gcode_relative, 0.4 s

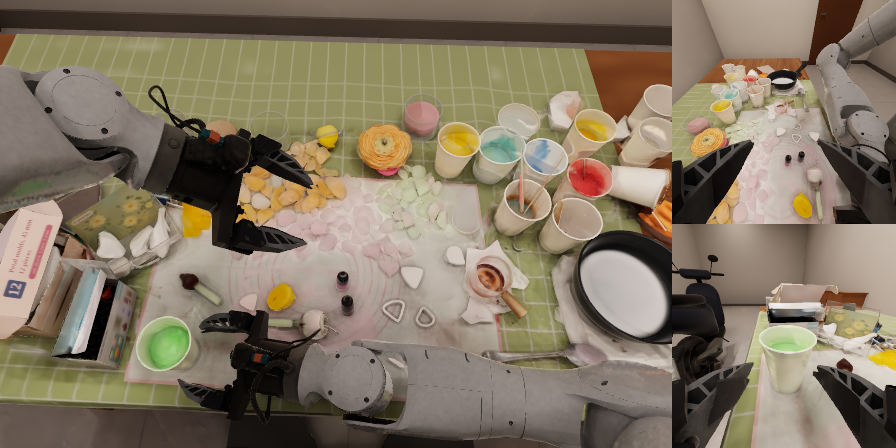R 227 222 64, 16 95 -27, 99 -17 0, 77. L 378 69 248, -4 -82 -57, -100 5 0, 78. Camera 119 14 748, 44 1 -90, 3 -100 0

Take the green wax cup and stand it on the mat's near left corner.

T1 G91 G1 X0.1 Y-1.2 Z4.4 A0.0 B0.0 C0.0 S78.3
T2 G91 G1 X0.0 Y0.0 Z0.0 A0.0 B0.0 C0.0 S78.8
